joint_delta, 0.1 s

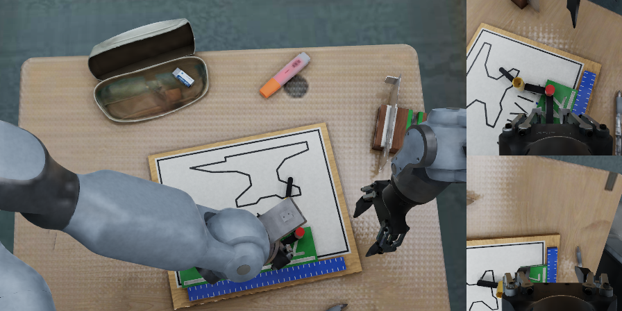R joints 43 46 -116 103 -131 15 40, 316 -177 133, -24 27 -93, -97 -16 20, 70. L joints -22 -69 99 -109 -105 23 -34, 320 -47 76, 16 -30 -94, -87 -49 1, 27. Camera 110 50 1324, 28 -1 -96, -4 -100 0

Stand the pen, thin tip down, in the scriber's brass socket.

R483485508492553524494499 L473550523474596476582493
